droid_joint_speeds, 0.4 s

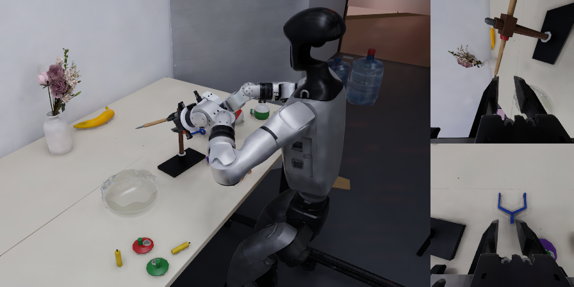R joints -54 -37 42 18 84 37 -37, 416 -113 53, 70 9 -70, 7 -100 -5, 29. L joints -39 70 -27 -42 14 54 -40, 347 155 199, 85 -17 -50, -51 -4 -86, 25. Camera -264 889 718, 46 -72 -52, -84 -54 0

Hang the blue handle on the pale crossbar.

[-0.13, 0.07, 0.03, 0.20, 0.02, 0.12, -0.03, 0.66, 0.00, 0.00, 0.00, 0.00, 0.00, 0.00, 0.00, 0.69]
